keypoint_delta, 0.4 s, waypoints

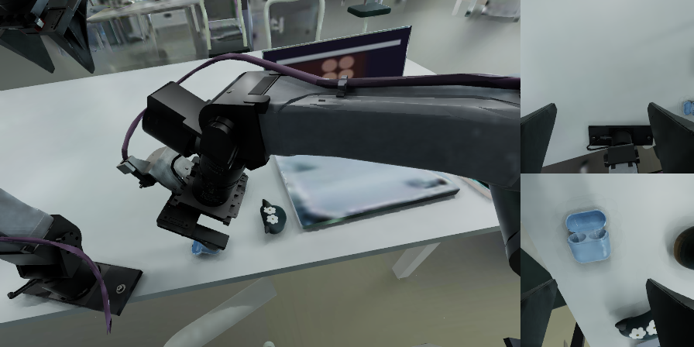R -108 349 226, -46 88 10, 20 -1 98, 86. L -359 121 432, 8 90 43, 98 1 -21, 87. Camera 420, -7 71 70, 100 9 0

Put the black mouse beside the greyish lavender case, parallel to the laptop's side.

R481482486475491643601461573 L500500500
